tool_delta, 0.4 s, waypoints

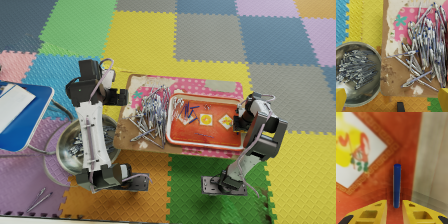R 377 955 394, -3 100 -7, 99 2 -11, 14. L -222 667 416, 4 88 48, 100 -1 -5, 94. Camera 984, 1 89 46, 100 -1 0

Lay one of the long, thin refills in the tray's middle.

R551346468497507460499 L500500500
